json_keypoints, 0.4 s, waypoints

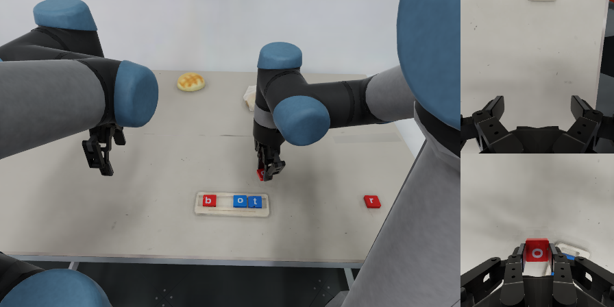R 384 -39 60, 0 0 -100, -95 -31 0, 29. L 332 290 142, 0 0 -100, -100 0 0, 85. Camera -116 41 593, 72 1 -70, 2 -100 1
{"right": {"points": [384.2, -38.4, 180.1, 406.9, -31.3, 60.0, 360.6, -46.2, 60.2]}, "left": {"points": [332.5, 289.9, 262.3, 279.7, 289.8, 142.5, 384.5, 289.9, 142.1]}}

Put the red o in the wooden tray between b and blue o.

{"right": {"points": [325.9, 51.2, 169.3, 335.4, 51.1, 49.3, 315.4, 50.8, 49.3]}, "left": {"points": [332.3, 290.0, 262.0, 279.3, 290.1, 142.2, 384.3, 290.1, 141.8]}}
